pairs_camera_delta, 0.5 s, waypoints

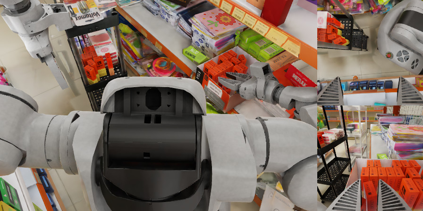R 267 -113 1023, -52 -31 80, 82 -46 35, 36. L -307 -106 776, 1 50 87, 48 76 -44, 119. Camera 840, -2 -63 -78

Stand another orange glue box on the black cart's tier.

R: position x=+1 y=+1 z=+3 rotation rx=-0.3 ry=+0.5 rz=+0.5 grip=-24 | L: position x=+0 y=+0 z=+0 rotation rx=+0.1 ry=+0.0 rz=+0.1
